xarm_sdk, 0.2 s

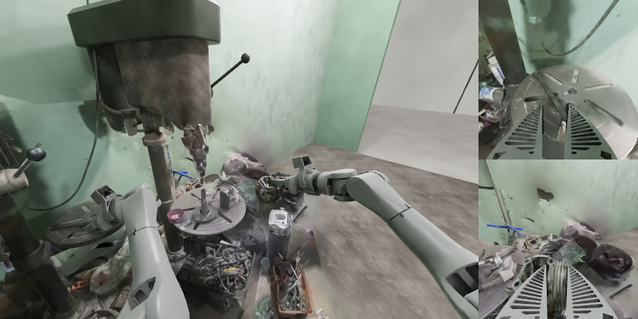R 767 -148 106, 80 39 -45, 43 -90 -2, 35. L 587 563 17, 29 78 -56, 94 -34 1, 44. Base. Camera 29 25 546, 91 -1 -42, 0 -100 1
right.set_servo_cartesian([766.9, -148.3, 106.3, -177.2, -63.2, 22.7])
right.set_gripper_position(249)
left.set_servo_cartesian([586.7, 562.6, 17.4, 179.5, -56.3, 70.5])
left.set_gripper_position(314)
base.move(0.0, 0.0, 0.0)

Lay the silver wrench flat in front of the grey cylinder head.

right.set_servo_cartesian([766.8, -148.1, 106.2, -177.1, -63.1, 22.6])
right.set_gripper_position(0)
left.set_servo_cartesian([576.6, 560.2, 17.4, 179.6, -56.2, 70.1])
